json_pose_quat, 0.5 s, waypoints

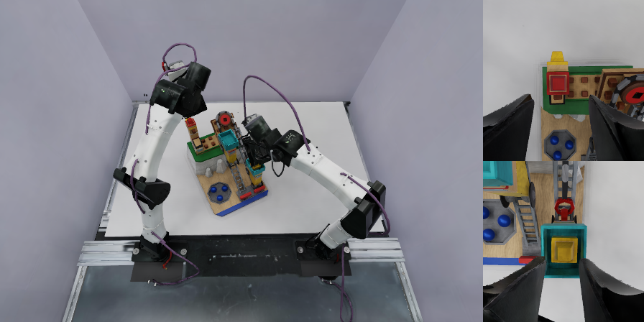R 281 -52 218, 55 27 -79, 44 -90 0, 31. L 395 183 337, 69 29 -66, 44 -90 7, 56. Camera -173 14 950, 51 -2 -86, -1 -100 1
{"right": {"position": [0.281, -0.052, 0.218], "rotation": [0.074, -0.922, -0.212, -0.317], "gripper": 0.031}, "left": {"position": [0.395, 0.183, 0.337], "rotation": [0.062, -0.885, -0.218, -0.406], "gripper": 0.056}}

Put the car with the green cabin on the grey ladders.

{"right": {"position": [0.237, -0.064, 0.243], "rotation": [0.087, -0.886, -0.204, -0.408], "gripper": 0.046}, "left": {"gripper": 0.055}}
